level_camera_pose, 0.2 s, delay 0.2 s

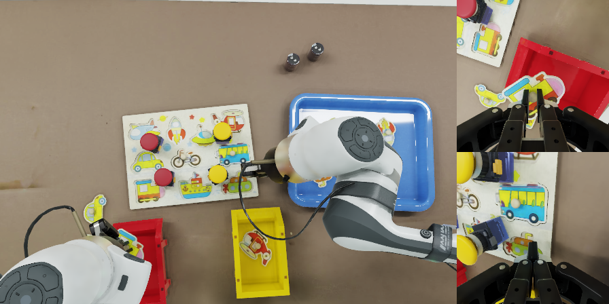R 56 829 69, -42 91 -6, 90 42 10, 1. L -198 732 -87, 1 100 3, 45 2 -89, 12. Camera 867, 1 99 14, 100 -1 0
R514707267458591494590542510001 L451683228501600503545502411012

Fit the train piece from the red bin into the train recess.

R513710268458591496590542510000 L452686241501600500573500432000
